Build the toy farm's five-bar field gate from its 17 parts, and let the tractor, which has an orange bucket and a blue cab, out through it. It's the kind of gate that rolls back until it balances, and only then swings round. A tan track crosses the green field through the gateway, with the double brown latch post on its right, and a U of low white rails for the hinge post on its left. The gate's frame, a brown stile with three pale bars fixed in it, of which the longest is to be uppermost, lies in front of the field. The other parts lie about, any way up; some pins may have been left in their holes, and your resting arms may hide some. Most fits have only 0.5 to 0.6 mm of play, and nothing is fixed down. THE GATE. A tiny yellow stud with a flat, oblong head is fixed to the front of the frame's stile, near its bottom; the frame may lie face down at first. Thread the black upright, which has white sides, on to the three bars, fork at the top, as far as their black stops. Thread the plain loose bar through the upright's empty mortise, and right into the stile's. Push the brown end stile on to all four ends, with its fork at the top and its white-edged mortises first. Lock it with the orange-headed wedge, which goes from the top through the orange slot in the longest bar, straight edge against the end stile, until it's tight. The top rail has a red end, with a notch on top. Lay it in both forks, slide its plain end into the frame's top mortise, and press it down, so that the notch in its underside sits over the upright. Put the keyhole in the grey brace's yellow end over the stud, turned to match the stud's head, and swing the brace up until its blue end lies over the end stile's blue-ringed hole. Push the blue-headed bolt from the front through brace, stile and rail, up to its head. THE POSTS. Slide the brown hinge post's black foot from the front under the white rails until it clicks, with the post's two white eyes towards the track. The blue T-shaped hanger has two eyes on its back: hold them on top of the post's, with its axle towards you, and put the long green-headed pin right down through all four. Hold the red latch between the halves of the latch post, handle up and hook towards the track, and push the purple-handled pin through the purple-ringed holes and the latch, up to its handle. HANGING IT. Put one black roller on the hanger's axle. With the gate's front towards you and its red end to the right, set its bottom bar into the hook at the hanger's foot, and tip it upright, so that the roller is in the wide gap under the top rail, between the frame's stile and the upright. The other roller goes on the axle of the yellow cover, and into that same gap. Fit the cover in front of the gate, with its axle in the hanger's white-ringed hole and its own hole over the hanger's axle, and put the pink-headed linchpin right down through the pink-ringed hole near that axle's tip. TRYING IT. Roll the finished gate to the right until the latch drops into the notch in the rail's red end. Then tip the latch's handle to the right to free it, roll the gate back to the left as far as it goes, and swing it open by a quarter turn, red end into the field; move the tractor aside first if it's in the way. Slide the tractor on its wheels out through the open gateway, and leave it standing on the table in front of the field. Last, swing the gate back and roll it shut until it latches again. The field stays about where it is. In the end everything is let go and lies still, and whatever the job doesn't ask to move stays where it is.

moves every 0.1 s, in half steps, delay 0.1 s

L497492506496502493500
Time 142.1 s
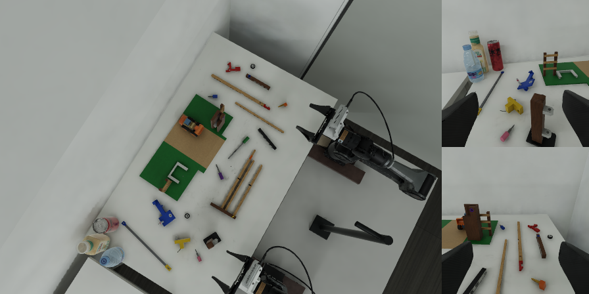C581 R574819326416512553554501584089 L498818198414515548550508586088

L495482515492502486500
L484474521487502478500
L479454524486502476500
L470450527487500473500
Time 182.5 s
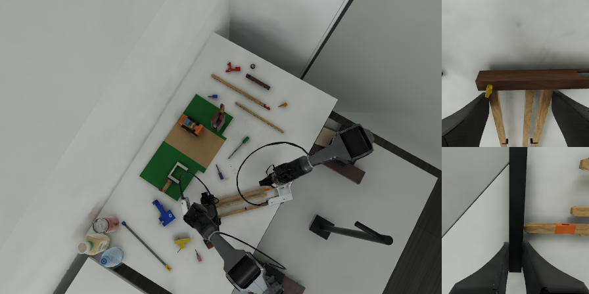C581 R553860273499600499403499474012 L494860242528596506474502596065

R479506496
R474504495
R470504492
R472502491
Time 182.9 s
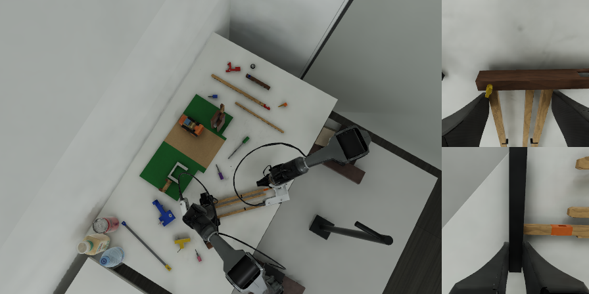C581 R551861273501600499403501474012 L493860241528596506473502596065

R478502494501500502490
R482504497
R484504496
R483504498
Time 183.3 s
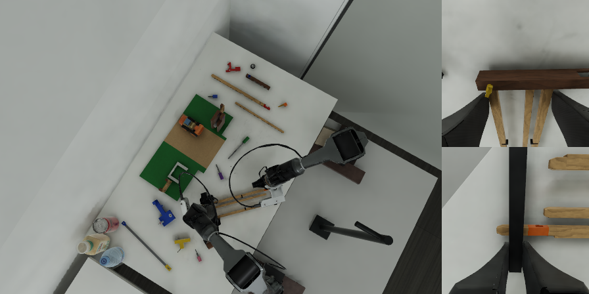C581 R547861271500600499403499474012 L493860242528596506473502596065

R488504500
R495502503
R499502503
hold
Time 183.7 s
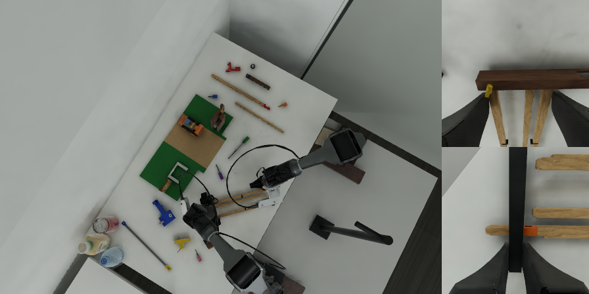C581 R545861271500600499403499475012 L493860242528596506473502596065

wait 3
R497502502
R493502500
R488502500
R485502497
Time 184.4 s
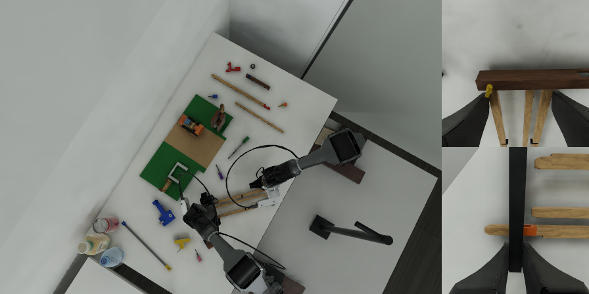C581 R544861271500600499403500475012 L493860242528596506473502596065

R485502497
R484500496
R484500496
R484500496
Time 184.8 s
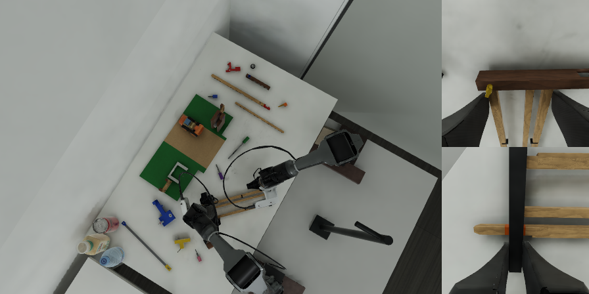C581 R542861270501600499403501474012 L493860242528596506473502596065

R485500497
R487498498
R490496499 L503498498
R490496499 L503498498
